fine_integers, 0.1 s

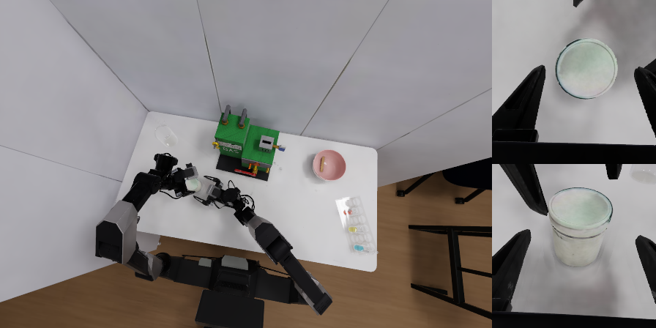R 348 202 65, 26 95 -19, 97 -26 1, 91. L 355 248 97, 21 -33 -92, -86 -51 -1, 82. Camera 235 -16 952, 27 4 -96, 16 -99 0
34822,20196,6452,-15545,-12021,-12944,9102,35546,24837,9701,25290,-14349,5162,8249

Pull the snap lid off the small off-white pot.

35082,21850,4835,-15529,-11967,-12918,8618,35655,25016,8514,25323,-14275,5045,8088
